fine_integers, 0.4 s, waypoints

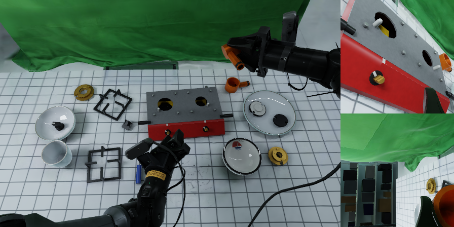R 494 -136 283, 52 81 -28, -1 -32 -95, 36. L 327 11 118, 90 -27 -33, 6 -68 73, 36. Camera 89 18 676, 49 1 -87, 1 -100 0
49416,-13552,28322,-18484,3807,-5131,3580,32726,1120,11795,20504,6197,12676,3552

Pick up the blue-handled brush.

49309,-13551,28533,-18495,3794,-5191,0,25969,8753,5654,26780,2066,13650,3614
